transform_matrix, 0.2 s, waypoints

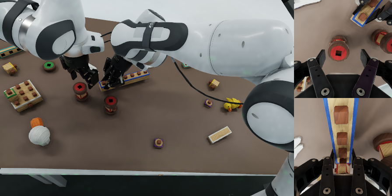R 476 66 51, -21 45 -87, -91 -41 0, 32. L 438 146 103, -4 -4 -100, -51 -86 5, 74. Camera 8 11 714, 52 -15 -84, -2 -99 16
right matrix: 0.353 -0.912 -0.207 0.476 -0.791 -0.409 0.454 0.066 -0.499 0.004 -0.866 0.051; gripper: 0.032
left matrix: 0.856 -0.515 -0.039 0.438 -0.516 -0.856 -0.036 0.146 -0.014 0.051 -0.999 0.103; gripper: 0.074

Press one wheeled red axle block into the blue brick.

right matrix: 0.353 -0.913 -0.204 0.477 -0.792 -0.407 0.455 0.065 -0.498 0.001 -0.867 0.051; gripper: 0.000
left matrix: 0.884 -0.468 -0.003 0.434 -0.468 -0.884 -0.003 0.159 -0.001 0.003 -1.000 0.091
